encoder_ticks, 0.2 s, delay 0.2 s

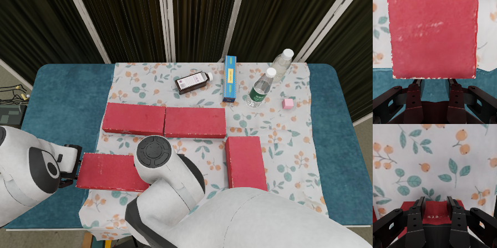R joints -3 8 45 -145 -2 155 92, 337 92 99, 0 11 -99, -100 4 0, 35. L joints 49 -10 -34 -161 -23 150 83, 349 353 97, 1 -9 -100, -100 3 -1, 35. Camera 222 -9 852, 38 0 -93, 4 -100 1
2019,2140,2563,396,2020,3814,3093,35,2607,1933,1663,215,1790,3753,2988,35

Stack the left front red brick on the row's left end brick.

2005,2168,2552,466,2019,3774,3060,35,2598,1965,1638,281,1800,3702,2934,35
